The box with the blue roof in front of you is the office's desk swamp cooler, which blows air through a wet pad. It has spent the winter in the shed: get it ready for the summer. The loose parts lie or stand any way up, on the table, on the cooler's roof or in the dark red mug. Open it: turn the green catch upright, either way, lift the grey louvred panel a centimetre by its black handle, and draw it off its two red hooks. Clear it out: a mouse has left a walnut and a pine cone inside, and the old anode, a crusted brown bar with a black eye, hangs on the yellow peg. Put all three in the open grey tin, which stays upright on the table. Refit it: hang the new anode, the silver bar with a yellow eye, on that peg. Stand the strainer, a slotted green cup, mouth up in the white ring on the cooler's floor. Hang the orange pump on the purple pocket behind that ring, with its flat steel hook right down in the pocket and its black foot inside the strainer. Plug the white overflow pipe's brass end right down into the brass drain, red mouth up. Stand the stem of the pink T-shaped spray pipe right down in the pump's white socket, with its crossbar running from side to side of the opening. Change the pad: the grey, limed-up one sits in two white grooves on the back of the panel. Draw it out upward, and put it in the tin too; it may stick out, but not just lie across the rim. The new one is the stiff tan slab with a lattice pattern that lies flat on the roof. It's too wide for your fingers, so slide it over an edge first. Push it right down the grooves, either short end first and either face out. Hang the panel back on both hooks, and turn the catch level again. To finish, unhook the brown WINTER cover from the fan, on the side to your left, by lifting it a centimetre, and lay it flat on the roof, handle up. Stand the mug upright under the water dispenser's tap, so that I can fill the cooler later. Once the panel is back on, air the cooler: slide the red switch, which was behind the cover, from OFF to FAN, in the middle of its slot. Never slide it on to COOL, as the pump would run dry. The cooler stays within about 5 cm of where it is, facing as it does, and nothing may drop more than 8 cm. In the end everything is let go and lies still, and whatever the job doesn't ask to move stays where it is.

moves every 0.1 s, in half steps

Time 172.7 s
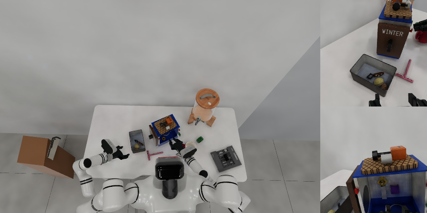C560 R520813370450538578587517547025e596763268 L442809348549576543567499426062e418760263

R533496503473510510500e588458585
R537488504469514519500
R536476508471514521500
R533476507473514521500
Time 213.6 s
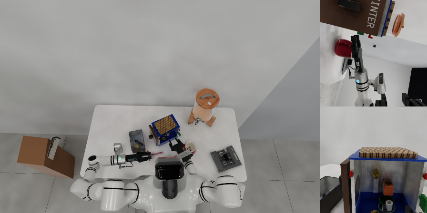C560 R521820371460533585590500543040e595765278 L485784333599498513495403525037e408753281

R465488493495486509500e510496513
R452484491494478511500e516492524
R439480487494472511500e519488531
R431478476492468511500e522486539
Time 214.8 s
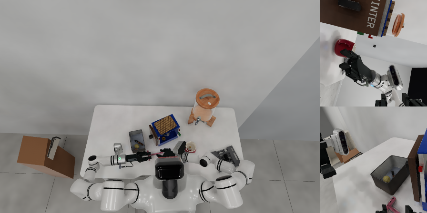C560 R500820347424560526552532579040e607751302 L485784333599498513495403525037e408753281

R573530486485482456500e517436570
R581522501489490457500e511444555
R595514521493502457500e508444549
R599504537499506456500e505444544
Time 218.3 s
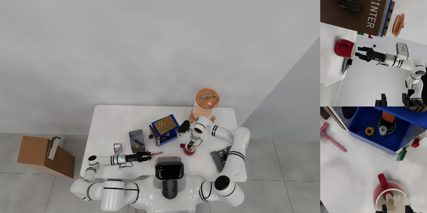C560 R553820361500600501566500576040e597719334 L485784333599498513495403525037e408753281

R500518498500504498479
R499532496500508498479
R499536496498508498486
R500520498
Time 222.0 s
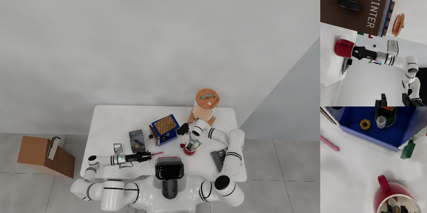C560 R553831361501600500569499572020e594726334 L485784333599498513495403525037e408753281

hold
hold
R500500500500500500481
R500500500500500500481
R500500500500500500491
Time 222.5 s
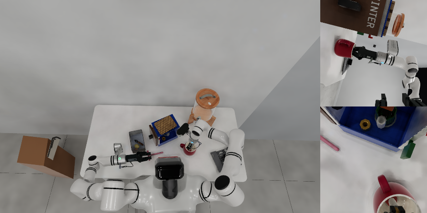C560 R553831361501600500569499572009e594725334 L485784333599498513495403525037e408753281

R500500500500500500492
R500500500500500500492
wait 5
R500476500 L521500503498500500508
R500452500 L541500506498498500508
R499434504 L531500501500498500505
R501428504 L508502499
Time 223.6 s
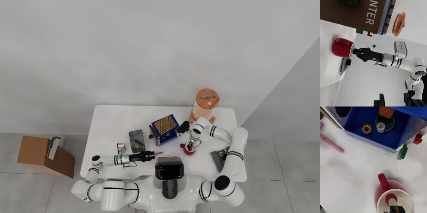C560 R553821361501600499570500572009e596720334 L491784334599498514494403525044e409754280

R501436504
R496436501501500506492
R489432496500500510492
R491444497500502510492
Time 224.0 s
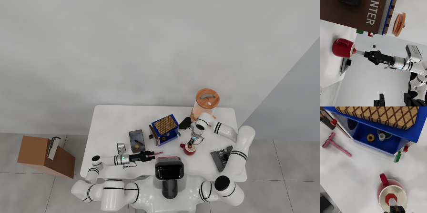C560 R551808360496600499570503572009e600713333 L491784334599498514495403525044e409754279

R482466491495502521492
R471480482493502533492
R468484479492506538492
R466484479490506538492
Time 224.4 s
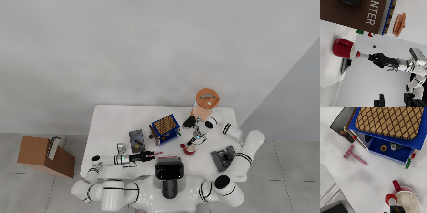C560 R545803357474596495567522571009e608714327 L490784334599498514495403526044e409754279

R466482479490506538492
R467482481492508538492
R467484481490506538492
R467484481490506538492
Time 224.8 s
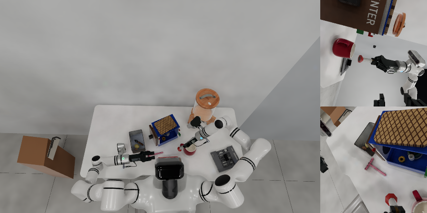C560 R537799353449585490559544568009e614721320 L490784334599498514495403525044e409754279

R464484479490508538492
R466484477490506538492
R466482479490506540492
R466482479488506538492
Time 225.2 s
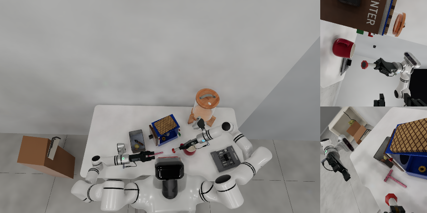C560 R530795348427567487546562563009e616731312 L490784334599498514495403525044e409754279

R464482479488506538492
R462482480490504538492
R464482477490504538492
R464480479488506540492
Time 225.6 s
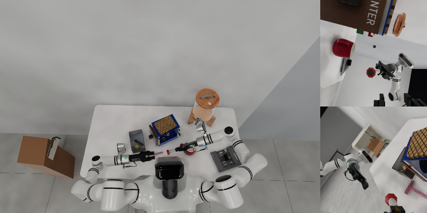C560 R523791344411544485528576558009e613741307 L490784334599498514495403525044e409754279

R464482479488506540492
R467482481490504536492
R480488487493502521492
R482490491495502519492
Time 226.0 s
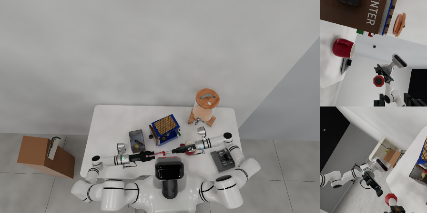C560 R517788341404523485512583554009e607750305 L490784334599498514495403525044e409754279

R482488491496502523492
R482490487493502521492
R485492492495502517492
R487492494496502515492
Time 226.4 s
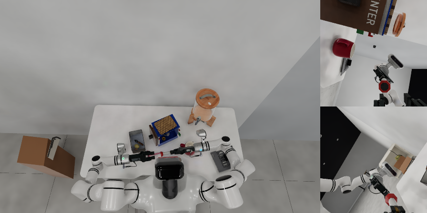C560 R514786339402510485501586551009e603754304 L490784334599498514495403525044e409754279

R487492494496502513492
R487492494496502513492
R489494494496502513492
R493496495498502511492
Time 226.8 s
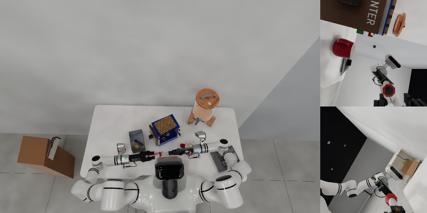C560 R512785337401501486494587549009e599757304 L490784334599498514495403525044e409754279

R496496499
hold
hold
hold
L517502503
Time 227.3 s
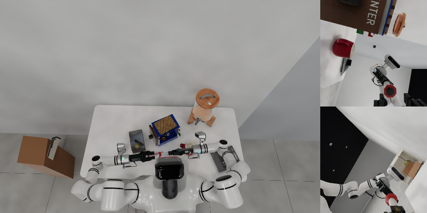C560 R512784337401500487493587549009e598757303 L491784334599498514495403525044e409755280

L529502505500500498500
L531502505
L525500504501500496500
L521498505
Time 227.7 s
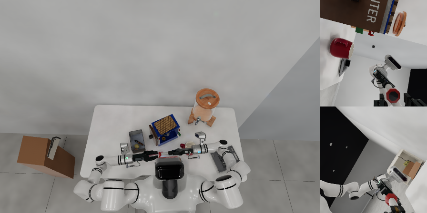C560 R512784337401499487493587549009e598757303 L496785335599497514493403525044e411756280

L519500503
L517500503
L518498501
L518498501
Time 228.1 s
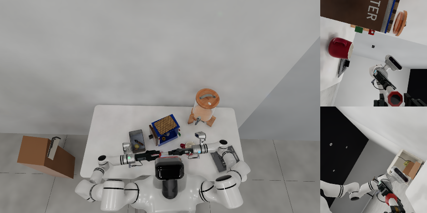C560 R512784337401499487493587549009e598757303 L499785335599497515493403525044e412757280

L514498502
L506498501
hold
hold
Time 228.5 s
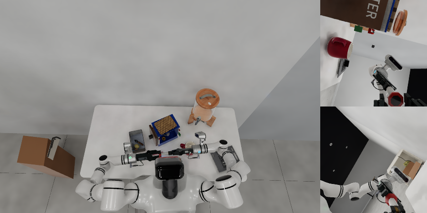C560 R512784337401499487493587549009e598757303 L500785335599496514493403525044e413758280

hold
L502500500500500500460
L502500500500500500460
L500500500500500500469
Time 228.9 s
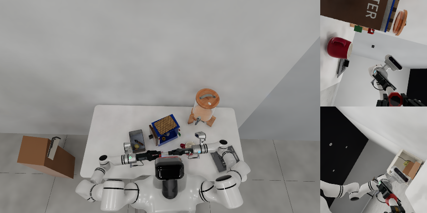C560 R512784337401500487493587549009e598757303 L500785335599496514493403525030e413758280

L500500500500500500471
L500500500500500500471
L500500500500500500471
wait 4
R500500500500500500526
R500500500500500500526
R500502500500498498520
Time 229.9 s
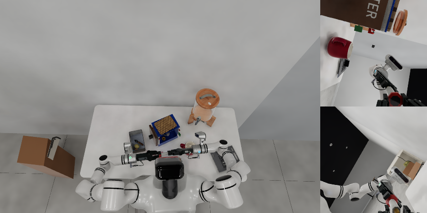C560 R512784337401499487493587549032e598757304 L500785335599497514493403525030e413758280

hold
hold
R502504500
hold
R531502503
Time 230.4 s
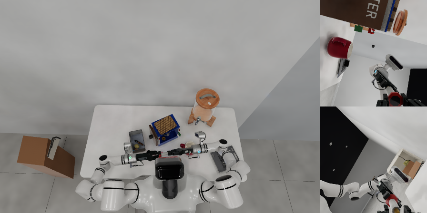C560 R513784337401500486493587549033e599757304 L500785335599497514493403525030e413758280

R560502507
R554498512
R534506511509510494500
R526514510518520489500
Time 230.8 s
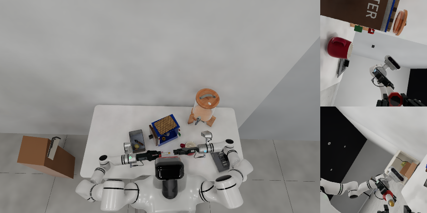C560 R521785339401503490498585553033e602755303 L500785335599496514493403525030e412757280

R517524507522526484500 L500504502493502509490
R503526508522526482500 L501506504489502520490
R497524507523524482500 L499512506489504530490
R497524507523526480500 L497516507487504534490
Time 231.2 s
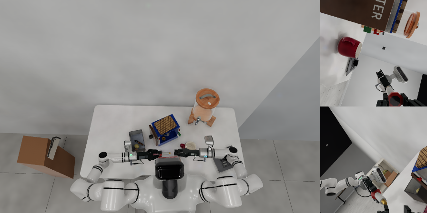C560 R522790340402516509518574565033e609756285 L501786336599512512507406534030e407752281

R497524507523526478500 L495514509490504536490
R497524507523524478500 L493514509490504536490
R495524507523522478500 L491514509492504538490
R493524505521522478500 L491512507492506538490
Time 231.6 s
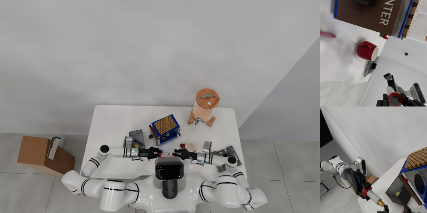C560 R521796342408528529540558571033e608755269 L500788337593537507530415543030e399740289

R493522505521522476500 L491512509492506538490
R495522505520520475500 L494514511494504539490
R495520507520520475500 L496514513496504539490
R493520507520520473500 L496512513498504537490
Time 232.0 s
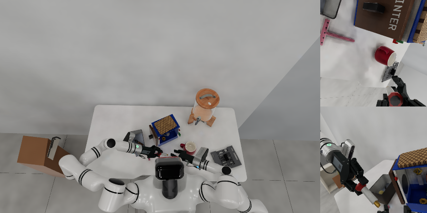C560 R520801343420539546559538571033e605754257 L500791338580560502552430550030e398724304

R493520505520520473500 L499510516498504537490
R493518507520518473500 L501512516496504537490
R493518507518518471500 L505512519498504537490
R491516507519516469500 L509514519498504537490
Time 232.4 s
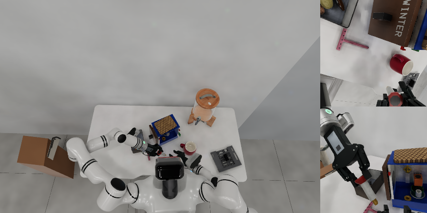C560 R518806344436548560574514566033e596755247 L500795341561579498567450554030e407710320

R493514507516514473500 L515516520498504537490
R495514507513514478500 L521518517496502537490
R499506504506510489500 L527520518493502535490e605484564
L531524519493502535490e616498556
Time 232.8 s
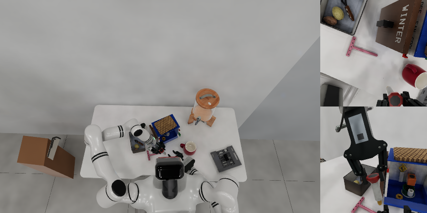C560 R517809344447551568579500561033e580756238 L503799345539592494577472558030e426704333

R503496504 L535526515493500532490
R501496504 L534522509492502526490
R501496504 L528518508493500519490
L519514503496500513490
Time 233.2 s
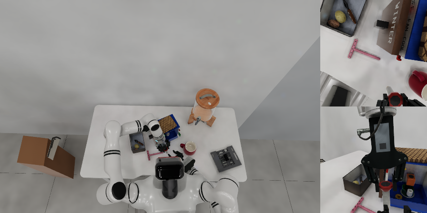C560 R518808344448551568579500561033e580756238 L509803348523597490579487559030e445705339

Re513500506 L514512502496500511490
Re515500506 L511510504496500511490
L513508504497500509490
L511510502497500509490
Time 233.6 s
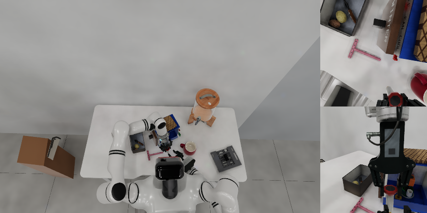C560 R518808345448551568579500561033e581756238 L511805349517598487579494560030e453707339

L511510502497500509490
L511508502497500509490
L508506501
L504504499
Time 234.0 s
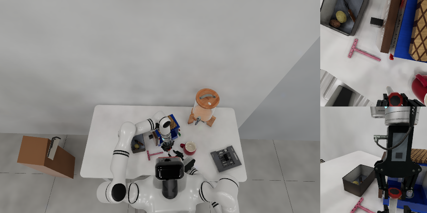C560 R518808345448551568579500561033e581756239 L513806350513598486579498561030e459708339

hold
hold
hold
R491510509
R487516518
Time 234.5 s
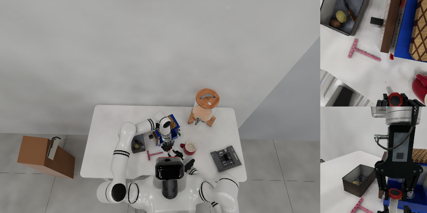C560 R517809346448551568579500561033e581757240 L513807350513598486580498561030e460709339

R485518519498502502500
R488514516
R492512513
R494510511
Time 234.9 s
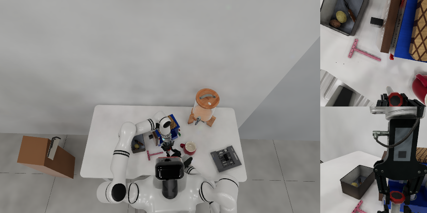C560 R514811349448550569580501560033e578759243 L513807350513598486580499561030e460709339

R493512509e505510517
R491510509e507510517
R491508509
R493508507
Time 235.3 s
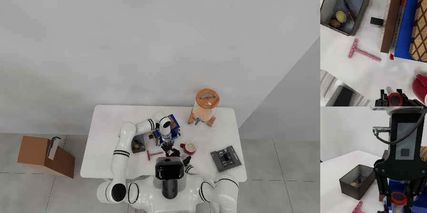C560 R513813351447551568580501560033e579761245 L513807350513598486580499561030e460709339

R497504505
hold
hold
hold
hold
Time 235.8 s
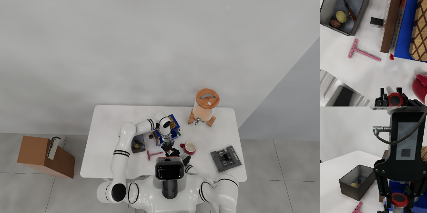C560 R513813351448550569580501560033e578761246 L513807350513598486580499561030e460709339

R502502500500500500467
R502502500500500500467
R502502500500500500480
R500502500500500498486
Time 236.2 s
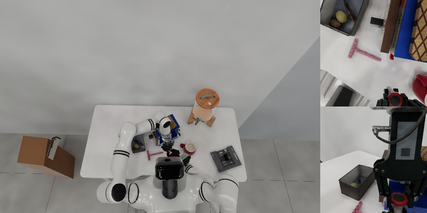C560 R513813351448551569580501560016e578761246 L513807350513598486580499561030e460709339

R500500500500500498486
R502500500500500500486
hold
hold
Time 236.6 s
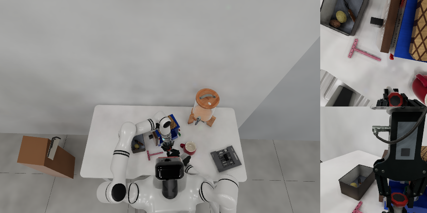C560 R513813351448551568580501560016e578761246 L513807350513598486580499560030e460709339

hold
hold
L498500500500500500514
L498500500500500500513
L500500500500500500511
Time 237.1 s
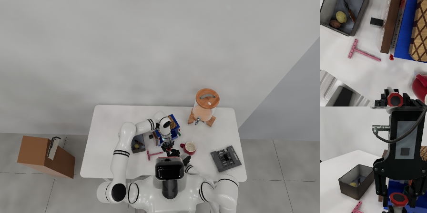C560 R513813351448551569580501560016e578761246 L513807350513598486580498560040e460708339

hold
hold
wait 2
L497470505
L493440509
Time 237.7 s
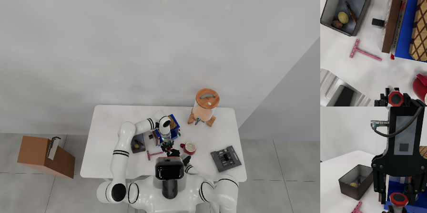C560 R513813351448551569580501560016e578761246 L512803350512598485580499561041e459707339

L496444513
L483464509504512497500
L470474503507526495500
R493506517496490499490 L462490502509532493500
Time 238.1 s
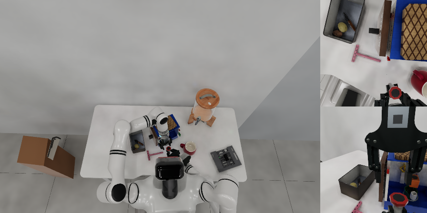C560 R513814351447551567579502561016e581762249 L508796351513598487587495549041e454702339

R486510537493480495490 L462508502509534491500
R493518556502476502490e608516631 L464514500509532491500
R501530559510474511490e667476682 L465514497509532493500
R516530538511482502490 L480508499505520495500
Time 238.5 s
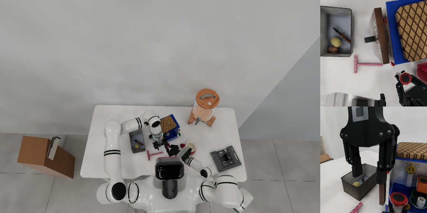C560 R512819360436549559569504572016e598763272 L501799350515598489596488527041e444702339

R517522532513500508490 L480508499507520495500
R502514514511502508490 L488504500505514495500
R524532521517506505490 L480506499505518495500
R507518521515520508490 L473510496509530494500
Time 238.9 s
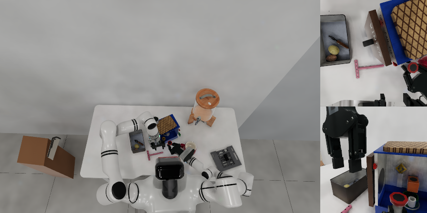C560 R515824365437539567573501568016e603759286 L497800349517598490598484511041e438703338

R494514511512526500490 L467514493511534492500
R480502517505534505490 L465514495511534492500e449516486
R484506525502538502490 L465514495511532494500
R476500542500528502490 L471512495511528494500
